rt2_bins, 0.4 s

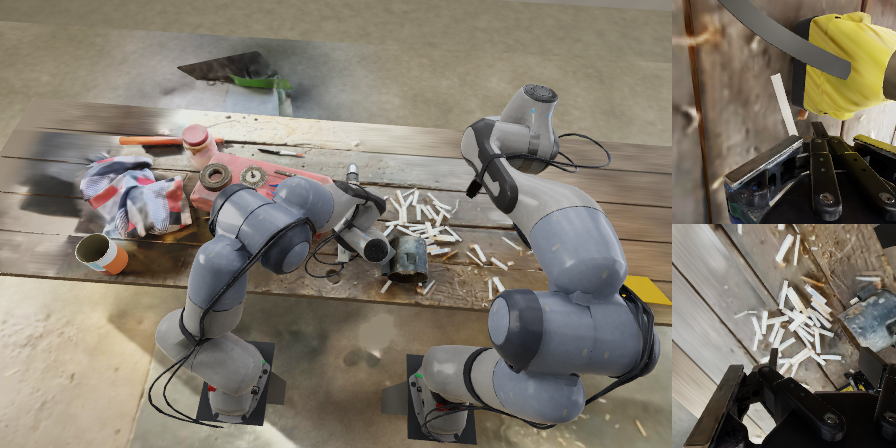R 502 -347 338, -1 1 -100, -83 56 1, 79. L 492 -58 14, 57 4 -82, 82 7 57, 0. Camera -96 30 1200, 46 2 -89, 8 -100 2

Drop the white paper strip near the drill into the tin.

0 128 128 128 128 128 128 28 96 134 128 128 129 129 254
